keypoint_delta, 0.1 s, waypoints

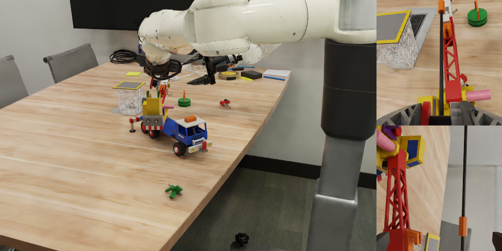R -8 346 1358, -91 26 -31, -24 -97 -8, 69. L -105 312 1180, -9 64 76, 97 22 -7, 28. Camera 529, 0 38 93, 100 1 0

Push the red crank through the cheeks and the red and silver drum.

R500500500501504501499495501 L499505500487497501510502500
